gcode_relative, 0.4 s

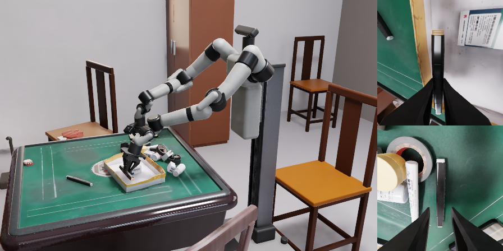R 497 -191 50, 0 0 -100, 61 -79 0, 33. L 638 159 58, 40 8 -92, -90 -16 -40, 15. Camera 890 1712 840, -31 -89 -34, -94 33 0

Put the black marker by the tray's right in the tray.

T1 G91 G1 X-0.2 Y0.3 Z-0.1 A0.0 B0.0 C0.0 S32.2
T2 G91 G1 X-0.9 Y0.3 Z-1.4 A0.0 B0.0 C0.0 S8.8
